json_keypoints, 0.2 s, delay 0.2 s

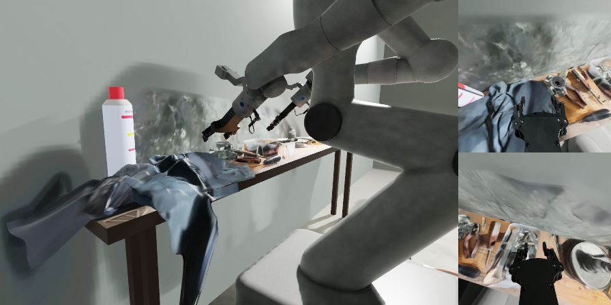R 309 -173 107, 67 20 -72, 32 -95 3, 40. L 256 220 108, 79 -16 -59, -20 -98 1, 70. Camera -275 787 200, 64 -75 -18, -76 -65 0
{"right": {"points": [228.8, -196.5, 193.0, 299.8, -144.5, 106.1, 318.7, -201.1, 108.2]}, "left": {"points": [161.3, 239.6, 179.0, 247.6, 175.8, 108.7, 265.2, 264.4, 108.1]}}

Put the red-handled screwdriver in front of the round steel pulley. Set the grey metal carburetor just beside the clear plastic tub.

{"right": {"points": [231.2, -166.9, 190.2, 303.4, -117.8, 102.7, 320.5, -174.7, 105.1]}, "left": {"points": [170.7, 241.1, 177.1, 249.9, 168.5, 107.1, 277.0, 254.7, 106.8]}}
